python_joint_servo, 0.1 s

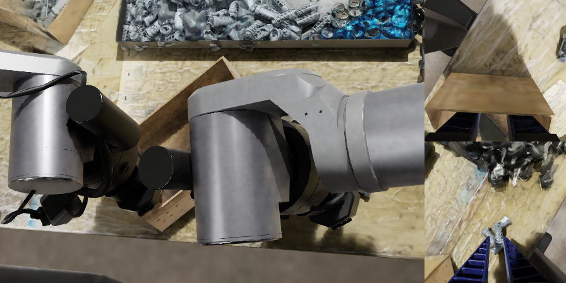R joints -111 -61 86 -133 -94 89 66, 277 -170 50, 18 -31 -94, -86 -50 0, 23. L joints 50 165 66 -123 113 55 -118, 274 97 19, -4 7 -100, 81 59 1, 35. Camera 157 -195 714, 24 27 -93, 7 -96 -26
right.servo_j([-1.933, -1.071, 1.503, -2.319, -1.639, 1.548, 1.157])
right.gripper.move(0.023)
left.servo_j([0.874, 2.887, 1.147, -2.148, 1.977, 0.953, -2.056])
left.gripper.move(0.035)

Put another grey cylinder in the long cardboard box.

right.servo_j([-1.942, -1.047, 1.517, -2.381, -1.585, 1.556, 1.111])
right.gripper.move(0.022)
left.servo_j([0.877, 2.886, 1.151, -2.148, 1.975, 0.954, -2.060])
left.gripper.move(0.048)
